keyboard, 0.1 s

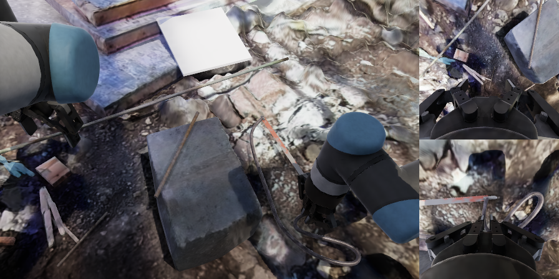R 219 645 394, -3 99 11, 33 11 -94, 10. L -281 426 423, 3 100 8, 94 -1 -33, 85. Camera 682, 0 72 70, 100 0 0

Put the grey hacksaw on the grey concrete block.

R> r7 x10
